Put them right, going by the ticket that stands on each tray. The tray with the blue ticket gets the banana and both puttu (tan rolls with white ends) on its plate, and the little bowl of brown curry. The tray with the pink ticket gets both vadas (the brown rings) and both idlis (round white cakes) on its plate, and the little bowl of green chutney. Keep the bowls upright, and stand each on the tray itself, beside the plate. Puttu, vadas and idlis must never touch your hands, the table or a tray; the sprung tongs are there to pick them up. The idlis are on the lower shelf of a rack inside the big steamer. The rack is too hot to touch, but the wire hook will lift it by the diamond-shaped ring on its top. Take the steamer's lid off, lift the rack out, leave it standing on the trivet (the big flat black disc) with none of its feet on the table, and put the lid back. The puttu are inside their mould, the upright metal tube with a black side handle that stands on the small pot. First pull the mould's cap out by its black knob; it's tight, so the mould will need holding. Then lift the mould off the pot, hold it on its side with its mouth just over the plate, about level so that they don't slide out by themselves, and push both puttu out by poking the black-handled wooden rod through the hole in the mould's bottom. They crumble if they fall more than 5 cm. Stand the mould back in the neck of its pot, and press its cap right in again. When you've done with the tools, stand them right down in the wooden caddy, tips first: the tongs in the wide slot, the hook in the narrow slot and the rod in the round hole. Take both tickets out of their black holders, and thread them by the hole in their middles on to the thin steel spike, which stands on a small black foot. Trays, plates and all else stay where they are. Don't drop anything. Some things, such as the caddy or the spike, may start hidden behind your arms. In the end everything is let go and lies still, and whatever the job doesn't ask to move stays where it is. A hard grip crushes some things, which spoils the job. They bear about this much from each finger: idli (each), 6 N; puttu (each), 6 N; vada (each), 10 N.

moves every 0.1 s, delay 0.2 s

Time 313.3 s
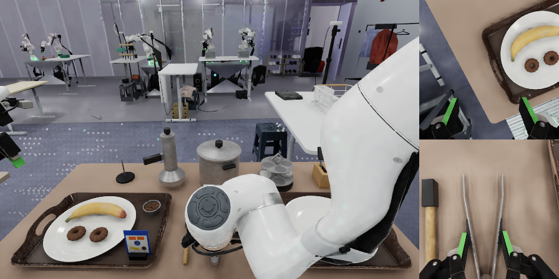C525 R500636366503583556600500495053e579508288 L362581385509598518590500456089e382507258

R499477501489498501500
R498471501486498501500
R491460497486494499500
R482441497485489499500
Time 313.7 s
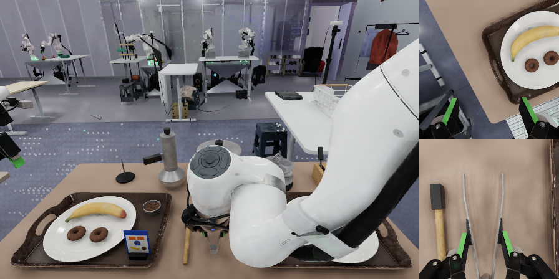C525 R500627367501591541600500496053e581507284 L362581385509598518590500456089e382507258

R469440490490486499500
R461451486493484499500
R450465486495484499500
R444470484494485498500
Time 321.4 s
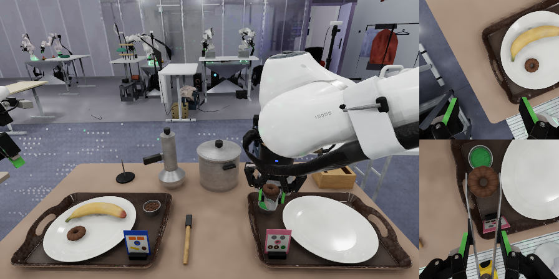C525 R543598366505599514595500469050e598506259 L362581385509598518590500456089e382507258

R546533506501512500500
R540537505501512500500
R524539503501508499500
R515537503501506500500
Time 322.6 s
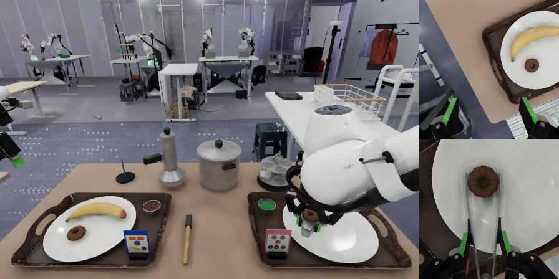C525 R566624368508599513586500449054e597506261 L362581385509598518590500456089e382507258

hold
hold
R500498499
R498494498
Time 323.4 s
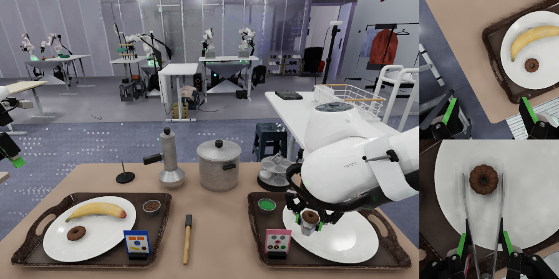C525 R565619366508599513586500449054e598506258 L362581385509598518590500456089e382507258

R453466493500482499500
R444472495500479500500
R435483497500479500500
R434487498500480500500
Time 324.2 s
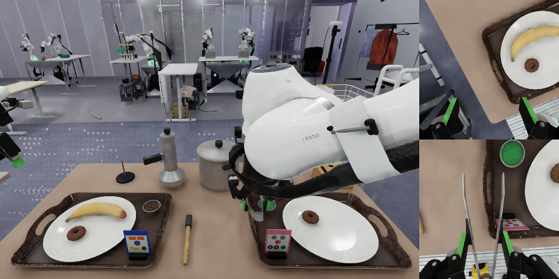C525 R519600362500598518600500501054e594505265 L362581385509598518590500456089e382507257

R435499498501485500500
R434499498500485500500
R433500498501484500500
R434501499501484499500
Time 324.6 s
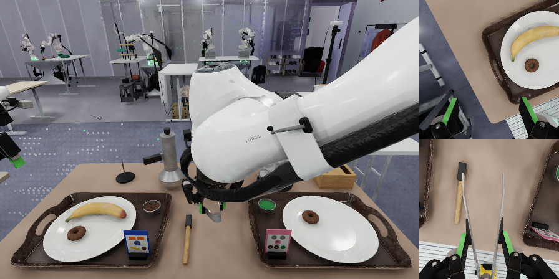C525 R491600361495598519597501525054e584506278 L362581385509598518590500456089e382507257

R435503498501484499500
R434505498500484500500
R434507499500484500500
R434509499501483500500
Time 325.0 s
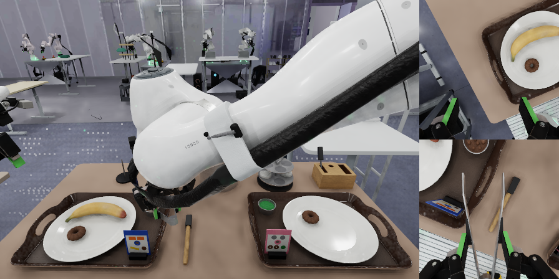C525 R464602359490598518588500548054e571512293 L362581385509598518590500456089e382507257

R435513498501482500500
R437515498501480500500
R445521499500480500500
R451525499500481500500
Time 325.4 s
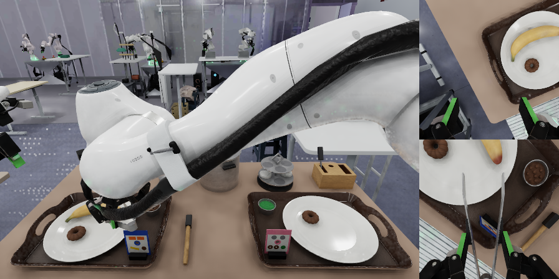C525 R437608358484598516571500571054e556524305 L362581385509598518590500456089e382507257

R469522500500486500500
R481514500501490500500
R494503500501495500500
R498499500
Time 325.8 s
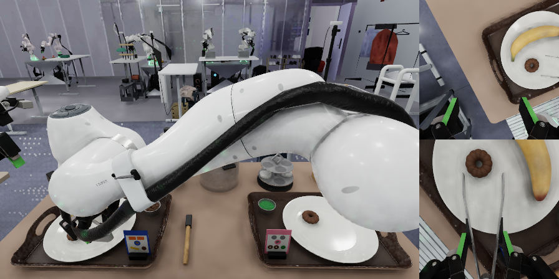C525 R422618358481597512553500585054e545535311 L362581385509598518590500456089e382507257

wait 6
R498504501
R495508503
R491513505
R488514507
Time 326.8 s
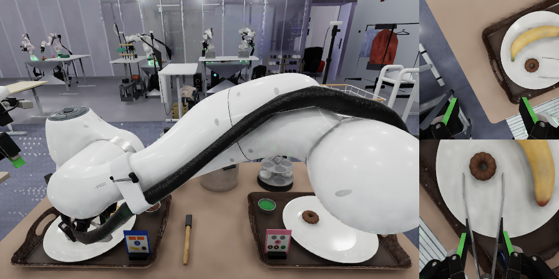C525 R421619358481597512552500585054e543538312 L362581385509598518590500456089e382507257

R489512506
R490510506
R493507504
R494506504
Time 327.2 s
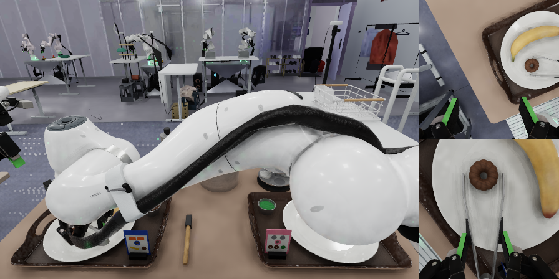C525 R417624361481597512553500585054e539543313 L362581385509598518590500456089e382507257

R498503502499500500493
R500500501499500500493
R501499500499500500495
hold
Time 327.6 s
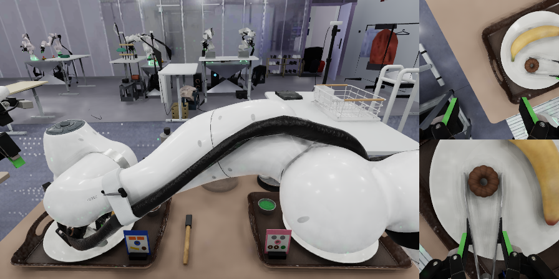C525 R416626362481597512553500585050e537546314 L362581385509598518590500456089e382507257

hold
hold
hold
hold
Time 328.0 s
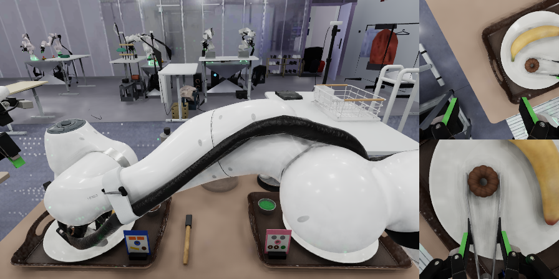C525 R416626362481597511553501585050e538546314 L362581385509598518590500456089e382507257

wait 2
R500497500
R500493500
R500486500
R499482499
R499485499
R500490499
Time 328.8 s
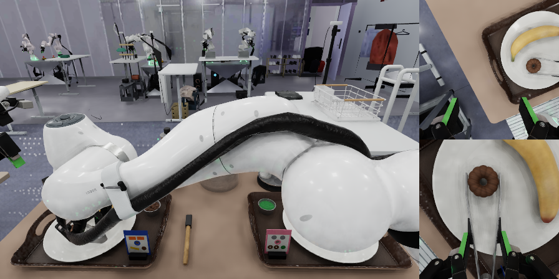C525 R416621362480597511553501585050e538545313 L362581385509598518590500456089e382507257

R500497500
hold
hold
hold
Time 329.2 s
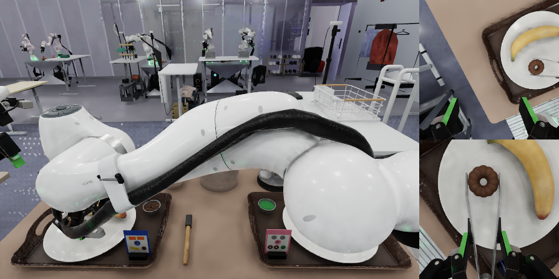C525 R416618362481597511553501585050e538544313 L362581385509598518590500456089e382507257

R504494500
R509487500
R524475501
R535469500
R548471501
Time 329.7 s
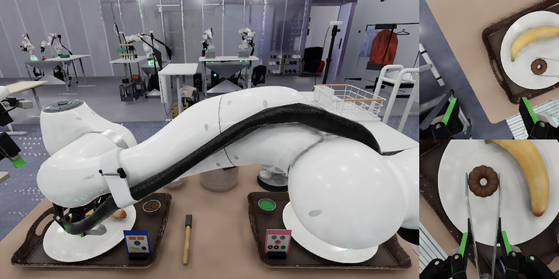C525 R419613362481597511553501585050e543539312 L362581385509598518590500456089e382507257

R553476500
R558484500
R560486500
R561490500501499500500
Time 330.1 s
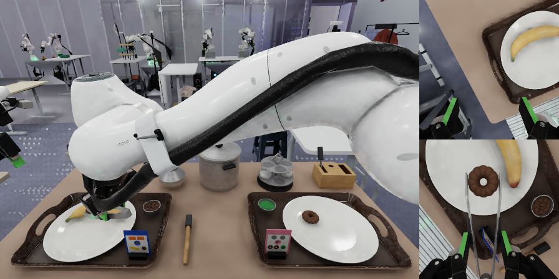C525 R441601363481598511553501585050e558523306 L362581385509598518590500456089e382507257

R561491500501498500500
R560493500500497501500
R560494501500496501500
R560496502500495501500
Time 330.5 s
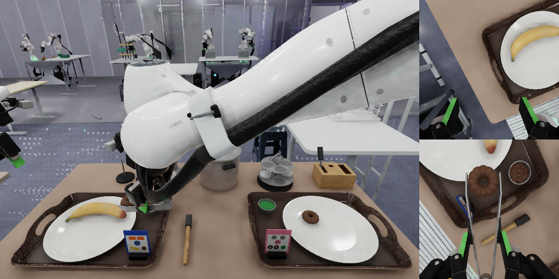C525 R466597363481598511551500586050e574511293 L362581385509598518590500456089e382507257

R558497500500495500500
R558498500500495501500
R559499501500494500500
R560500501500494501500
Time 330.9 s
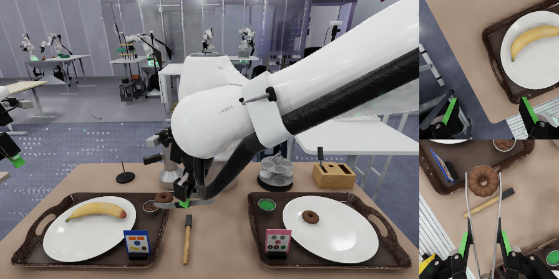C525 R491595364480598510544500590050e585506278 L362581385509598518590500456089e382507257

R560500501500495500500
R560501501501495500500
R559502501501495500500
R558504501500494501500
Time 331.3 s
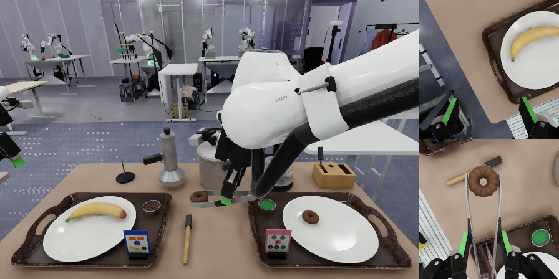C525 R516595365480598508536500593050e593505265 L362581385509598518590500456089e382507257

R560505501500494500500
R560505501500495500500
R559506501500495500500
R560508501500494500500
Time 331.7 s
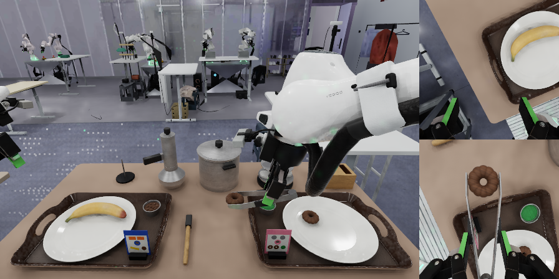C525 R540596366479597507529500596050e600507255 L362581385509598518590500456089e382507257

R561509502500493500500
R561512502501493500500
R560513502501493500500
R558519502500493499500
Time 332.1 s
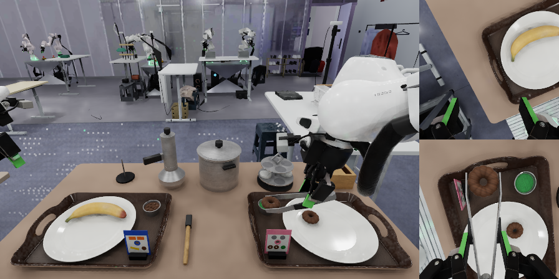C525 R566600366477597505519500598050e604508250 L362581385509598518590500456089e382507257

R556522502500493499500
R548530502501493500500
R542536502501493500500
R527539502500494499500
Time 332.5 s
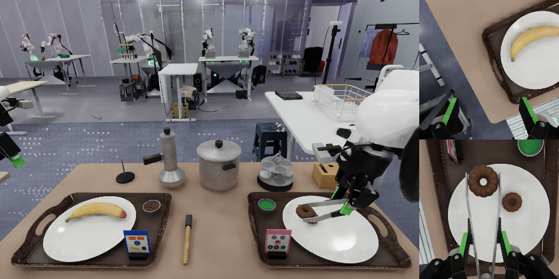C525 R589608367477597502509500600050e606508251 L362581385509598518590500456089e382507257

R517537503500496499500
R505527502
R501519500
R499508500
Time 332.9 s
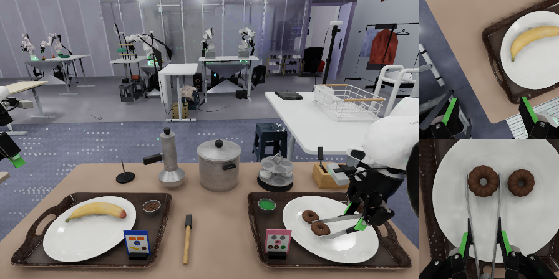C525 R597623367478597501503500600050e606507258 L362581385509598518590500456089e382507257

R500504501
R500502501500500500504
R500502501
R500502501
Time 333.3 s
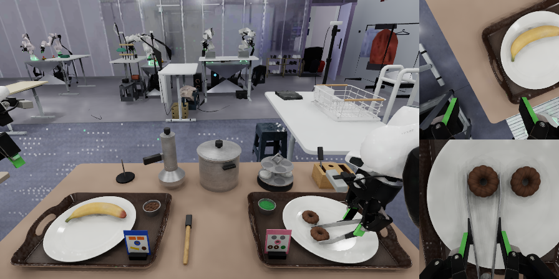C525 R597625367478597501503500600050e606506260 L362581385509598518590500456089e382507257

hold
hold
hold
R501498500
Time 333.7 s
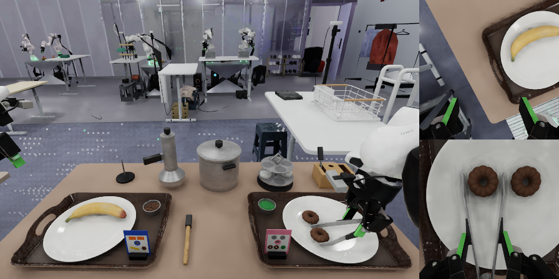C525 R597626367478597501503500600054e606507259 L362581385509598518590500456089e382507257

R503495500
R507485500
R510476499
R499471499500506500500
R485472500500511501500
R460479503500518501500
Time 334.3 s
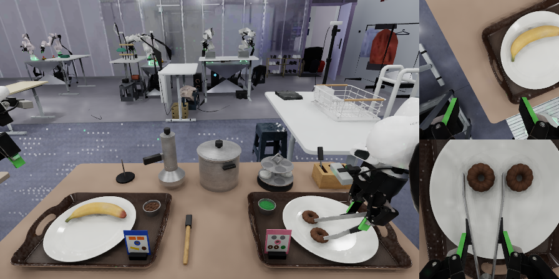C525 R599617368477597502507499600054e606507256 L362581385509598518590500456089e382507257

R446484505500523502500
R435490506501524502500
R435494506501525502500
R436498505501525502500
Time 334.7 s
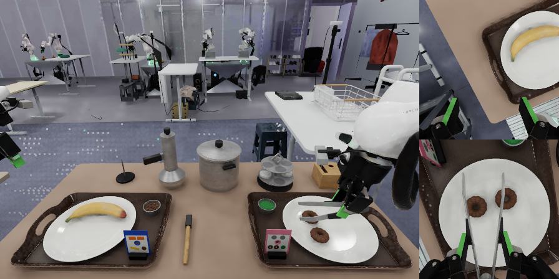C525 R578610370476596510536500593054e604508252 L362581385509598518590500456089e382507257

R436500507501524501500
R436504508502524501500
R436505508502525501500
R438509508502524501500
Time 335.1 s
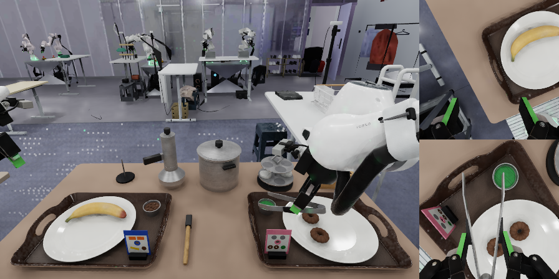C525 R551609373478596520567500574054e598507256 L362581385509598518590500456089e382507257

R441511508502523501500
R446514509502522500500
R450515508502521500500
R455516508502520499500
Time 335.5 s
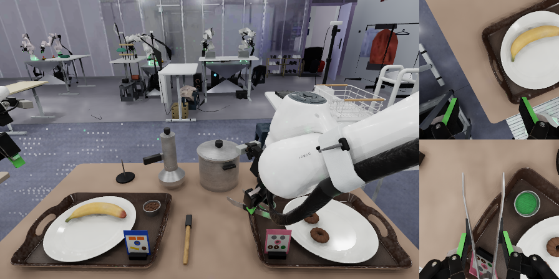C525 R525614375484594529588501547054e589506266 L362581385509598518590500456089e382507257

R459518508502519500500
R467521506505515500500
R474524504508512501500
R486528501513508502500
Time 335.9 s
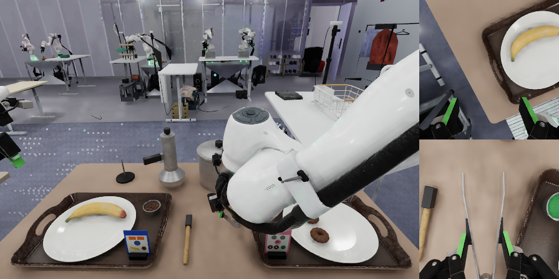C525 R508621378492593535598500522054e583506280 L362581385509598518590500456089e382507257

R493527501514504502500
R500519500511501502500
R500515500508500501500
R500513501509500501500
